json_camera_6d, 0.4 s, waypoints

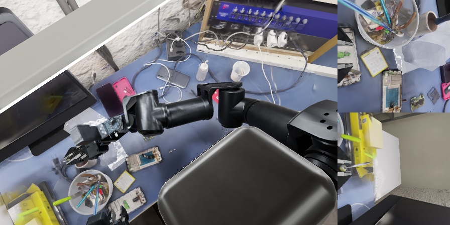R -314 150 617, -82 54 17, -50 -83 25, 11. L -172 342 648, -18 -24 95, 94 -33 9, 26. Camera 853, 0 -27 -96
{"right": {"position": [-0.314, 0.150, 0.617], "rotation": [-0.279, -0.122, -0.953, -0.497, -0.831, 0.252], "gripper": 0.011}, "left": {"position": [-0.172, 0.342, 0.648], "rotation": [-0.295, -0.911, -0.288, 0.938, -0.333, 0.092], "gripper": 0.026}}

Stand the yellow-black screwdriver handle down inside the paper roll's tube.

{"right": {"position": [-0.322, 0.149, 0.615], "rotation": [-0.274, -0.104, -0.956, -0.497, -0.836, 0.233], "gripper": 0.000}, "left": {"position": [-0.172, 0.342, 0.648], "rotation": [-0.296, -0.913, -0.282, 0.938, -0.334, 0.094], "gripper": 0.025}}
